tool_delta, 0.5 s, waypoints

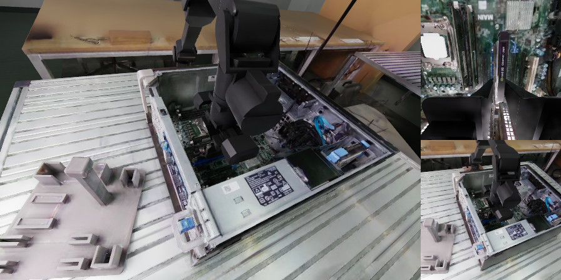R 59 305 252, 2 100 0, 41 0 -91, 12. Camera 398, 11 75 65, 99 -14 0

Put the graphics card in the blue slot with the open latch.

R500500507500500500488
